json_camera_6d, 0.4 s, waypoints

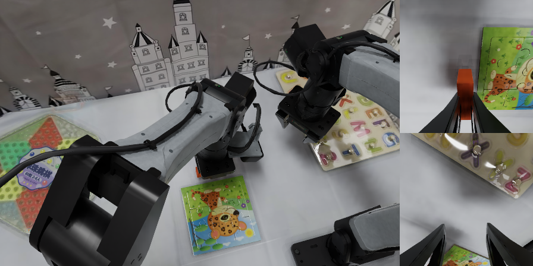R 208 -6 670, 0 44 90, 74 60 -30, 50. L 22 72 672, -1 47 88, 24 86 -45, 15. Camera 684, 0 -44 -90
{"right": {"position": [0.208, -0.006, 0.670], "rotation": [0.669, -0.666, 0.329, 0.743, 0.599, -0.298], "gripper": 0.050}, "left": {"position": [0.022, 0.072, 0.672], "rotation": [0.972, -0.202, 0.123, 0.236, 0.861, -0.451], "gripper": 0.015}}

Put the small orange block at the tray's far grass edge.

{"right": {"position": [0.208, -0.006, 0.670], "rotation": [0.669, -0.666, 0.329, 0.743, 0.599, -0.298], "gripper": 0.050}, "left": {"position": [0.023, 0.074, 0.677], "rotation": [0.976, -0.187, 0.110, 0.217, 0.867, -0.448], "gripper": 0.000}}
